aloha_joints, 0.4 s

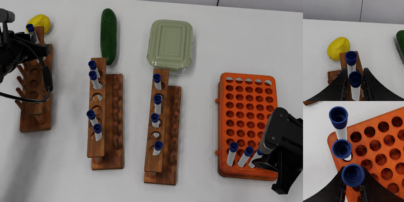R joints -8 95 -38 47 40 -109, 269 -214 81, 16 47 -87, 94 -34 -1, 11. L joints -2 107 -52 0 -20 -4, 484 292 126, 84 -2 -54, 1 -100 6, 15. Camera 11 -25 739, 49 5 -87, 9 -100 0
[-0.041, 1.866, -0.903, -0.005, -0.355, -0.072, 0.15, -0.144, 1.650, -0.668, 0.816, 0.701, -1.895, 0.11]

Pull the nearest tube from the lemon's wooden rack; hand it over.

[-0.041, 1.867, -0.903, -0.004, -0.358, -0.072, 0.07, -0.145, 1.667, -0.660, 0.841, 0.685, -1.936, 0.27]
